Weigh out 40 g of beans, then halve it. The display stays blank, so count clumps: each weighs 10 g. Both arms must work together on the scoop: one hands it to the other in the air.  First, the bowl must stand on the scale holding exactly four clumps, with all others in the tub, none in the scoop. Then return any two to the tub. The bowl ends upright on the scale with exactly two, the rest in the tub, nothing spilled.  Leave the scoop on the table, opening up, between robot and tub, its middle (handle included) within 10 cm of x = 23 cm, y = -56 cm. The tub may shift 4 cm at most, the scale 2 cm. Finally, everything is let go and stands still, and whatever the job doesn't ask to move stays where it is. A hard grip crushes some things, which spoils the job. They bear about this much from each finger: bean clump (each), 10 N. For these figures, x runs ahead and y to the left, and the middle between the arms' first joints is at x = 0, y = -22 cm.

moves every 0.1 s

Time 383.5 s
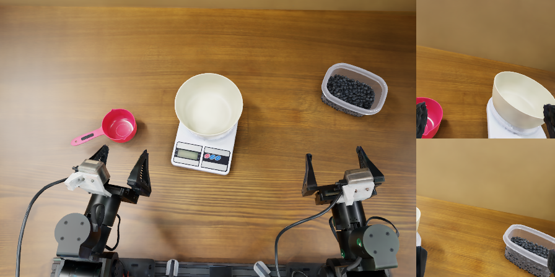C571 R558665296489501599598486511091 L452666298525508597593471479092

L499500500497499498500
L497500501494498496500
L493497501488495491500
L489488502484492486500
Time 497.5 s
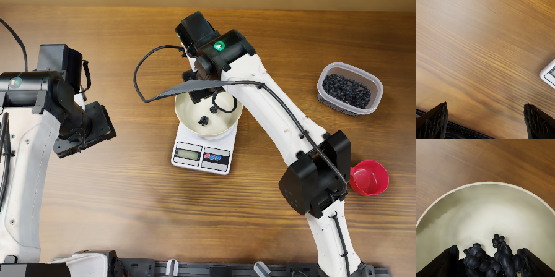C571 R493684339486596524590502543043 L436665302498600504591500542060

R553484508500515501500
R571474512501521502500
R579470513502524503500
R583477512502525503500
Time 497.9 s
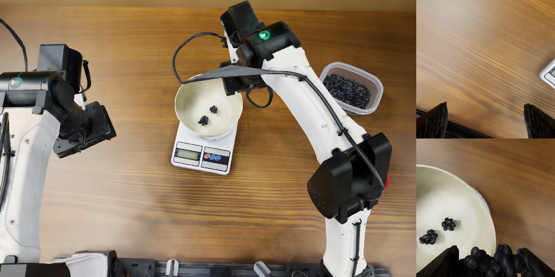C571 R516680341491597524597503524043 L436665302498600504591500542060

R584487511501525502500
R583496510499525502500
R583500509499524502500
R582500509499524502500
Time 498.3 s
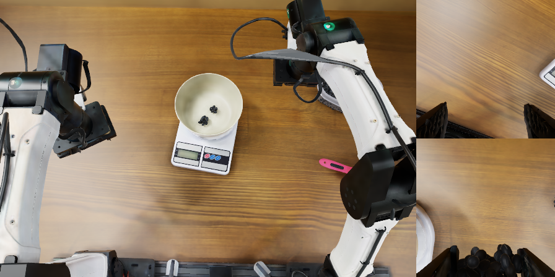C571 R545680344497597524600504497043 L436665302498600504591500542060

R582498508500524502500
R581498508500524502500
R581500508500524502500
R572517508496522502500
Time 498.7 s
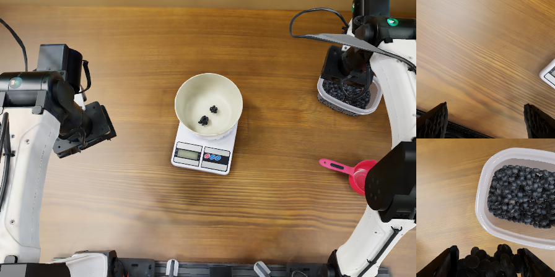C571 R573680346503597524596504471043 L436665302498600504591500542060

R563535510492520502500
R538557507486513503500
R519566504483507503500
R505553501486503503500
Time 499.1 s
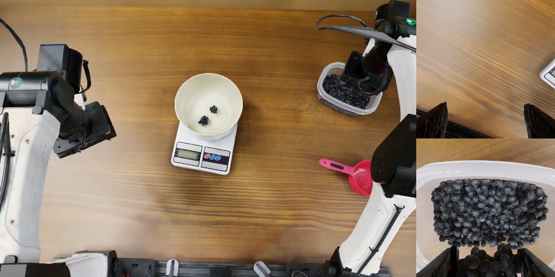C571 R586696347503599510591501458043 L436665302498600504591500542060

R501538501490502502500
R499525500494502502500
R499520500495502501500
R499516499496502501500
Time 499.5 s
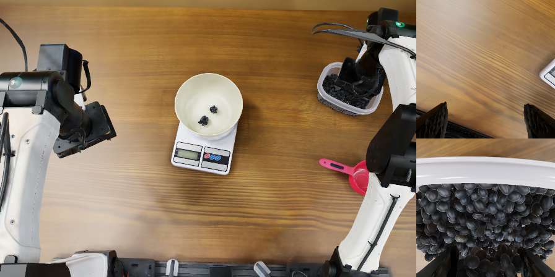C571 R586704347502600504591500458043 L436665302498600504591500542060

R500512500497502501500
R500508500
R500507501
R499507501
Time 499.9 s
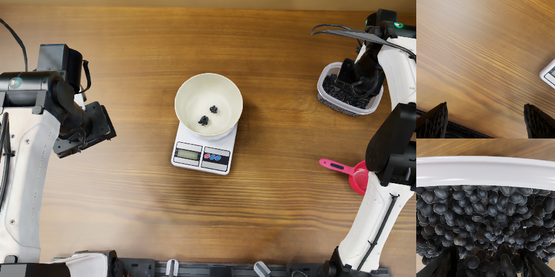C571 R586704347502600503591499458043 L436665302498600504591500542060

R499507500
R499507499
R499504499
hold
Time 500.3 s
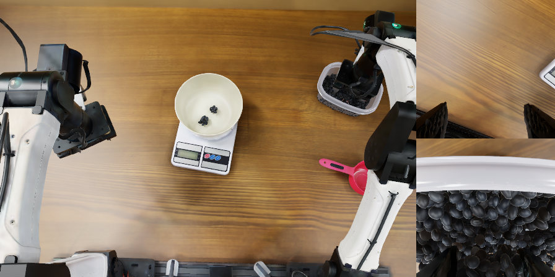C571 R586706347502600501590499457043 L436665302498600504591500542060

hold
hold
R500500500500500500509
R500500500500500500509
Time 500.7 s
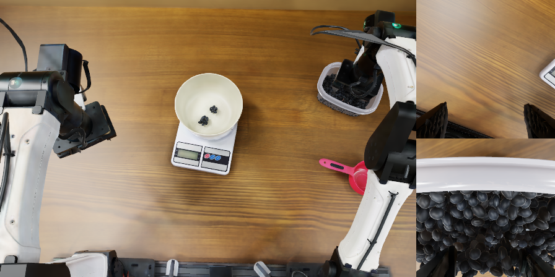C571 R586706347501600502590499456048 L436665302498600504591500542060

R500500500500500500506
hold
hold
hold
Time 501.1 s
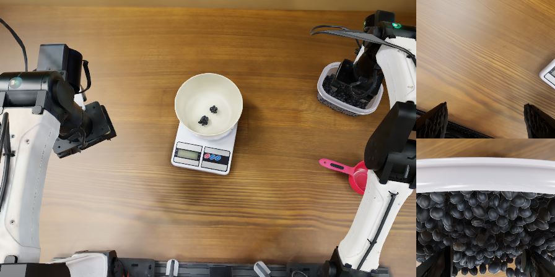C571 R586706347501600502590500456051 L436665302498600504591500542060

R501493501502500500500
R501486503504500500500
R501468505508500499500
R501451506512500498500
R501427503513500496530
R500409497513500495530
R501419498511500495526
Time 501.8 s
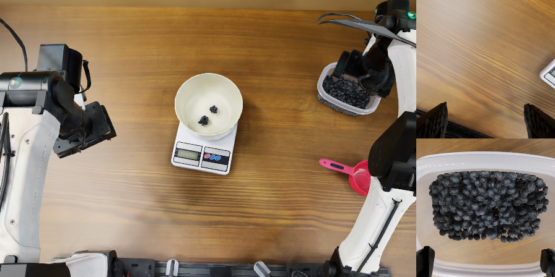C571 R586690346502600507590501456083 L436665302498600504591500542060

R502436500510500495512
R501462500507500495506
R501478499504499496500
R500482499504499496500
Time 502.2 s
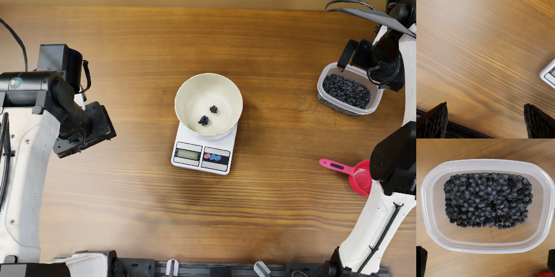C571 R586682346504599511590501456091 L436665302498600504591500542060

R500482500504499496500
R500482500504499496500
R500482500504499497500
R501482500504500497500
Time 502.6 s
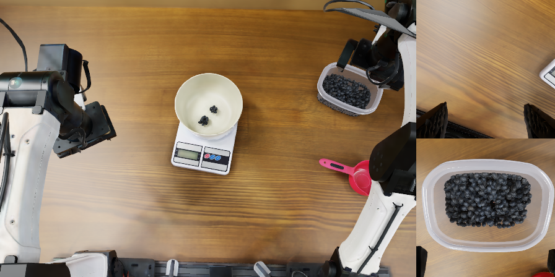C571 R586681346505599512590500456091 L436665302498600504591500542060

R501485500504500498500
R501491500
hold
R500504499
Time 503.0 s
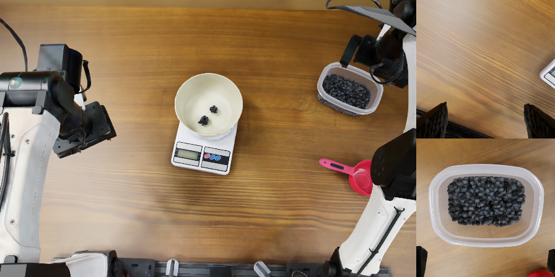C571 R586676346507599515590500456091 L436665302498600504591500542060

R499505499
R499505500
R499505499
R500505499
R500505499
R500504499
R500504499
R500504499
R500504500
R500502500
hold
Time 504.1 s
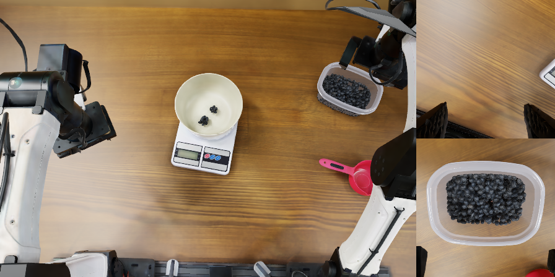C571 R586677345507599514590500456091 L436665302498600504591500542060

hold
hold
hold
hold
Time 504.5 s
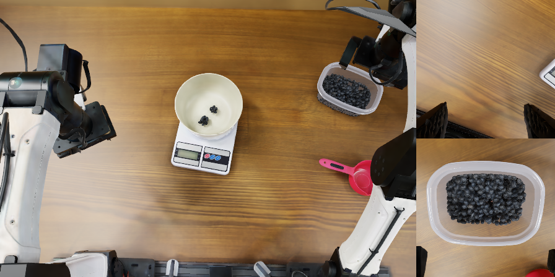C571 R586677345507599514590500456091 L436665302498600504591500542060

hold
hold
hold
hold
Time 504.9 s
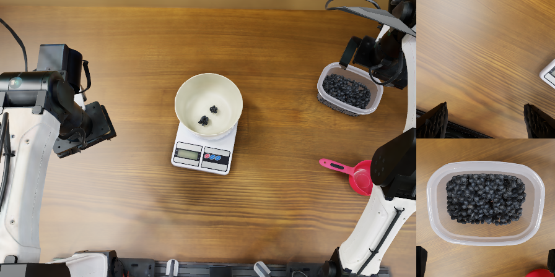C571 R586677345507599514590500456091 L436665302498600504591500542060

done
